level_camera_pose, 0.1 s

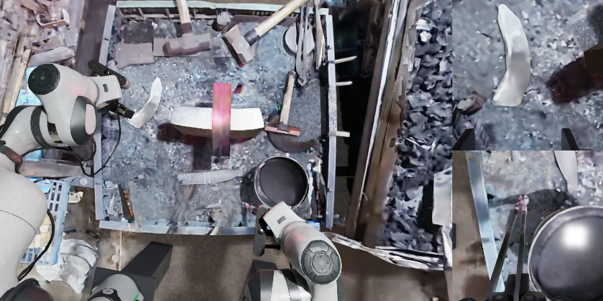R 158 822 -153, -2 100 2, 11 -2 99, 8. L -356 879 212, 6 100 7, 87 -1 -49, 78. Camera 1160, 0 100 8, 100 0 0
R540706212498600502511498599008 L411720303506600507587499451078

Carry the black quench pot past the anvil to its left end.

R540708210499600500510500599000 L411719299508600505586496450078
